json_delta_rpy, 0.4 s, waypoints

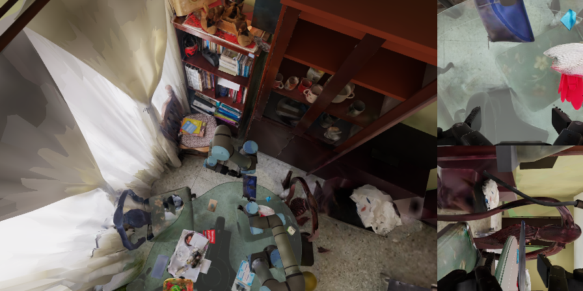R 108 -238 21, -85 51 -14, -12 7 99, 55. L 136 62 186, 0 0 -100, -85 53 0, 88. Camera 366 152 2058, -6 -32 -94, -98 19 0

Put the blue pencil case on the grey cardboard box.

{"right": {"position": {"x": -38.7, "y": 22.4, "z": -6.9}, "rotation": {"roll": 0.1, "pitch": 0.1, "yaw": -0.3}, "grip": 0.70}, "left": {"position": {"x": 0.0, "y": -0.1, "z": 0.1}, "rotation": {"roll": 0.1, "pitch": 0.0, "yaw": 0.0}}}
